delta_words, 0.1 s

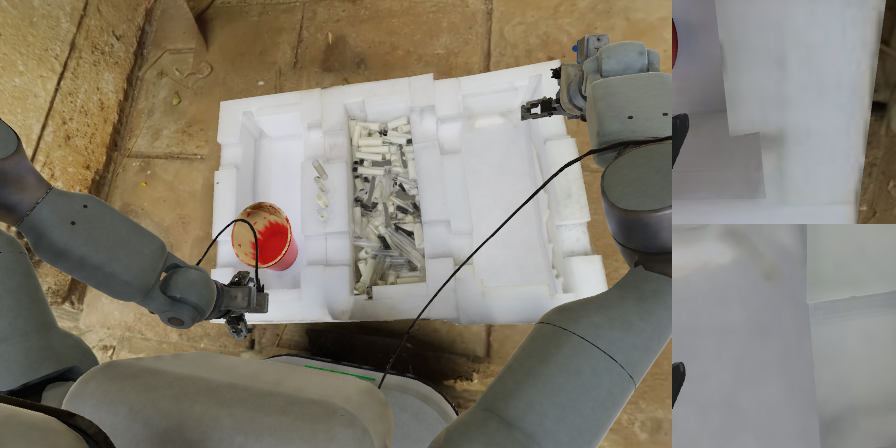R 294 913 467, -8 96 26, 100 9 -3, 101. L -395 893 47, -3 100 0, 1 0 -100, 100. Camera 1110, -21 95 25, 98 21 0

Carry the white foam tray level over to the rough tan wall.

R right 30 up 24 away 47 tipaway 2 ccw 2 tipright 4 L left 3 down 1 away 2 tipaway 0 open 1
